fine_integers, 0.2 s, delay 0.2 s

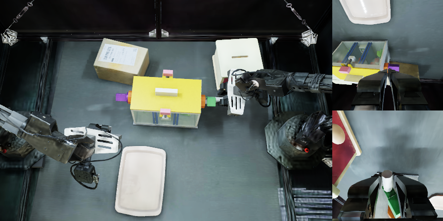R 134 -209 66, 10 34 -93, -99 6 -9, 18. L -17 138 203, 48 -23 -85, 19 97 -15, 0. Camera -308 -24 1066, 37 0 -93, 0 -100 0
13394,-20924,6619,-19379,20364,2579,1769,-1725,13761,20302,2008,26032,-2715,0

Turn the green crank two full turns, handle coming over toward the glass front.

14901,-20660,11538,-19439,20219,2506,1476,-1711,13762,20302,2021,26023,-2712,0
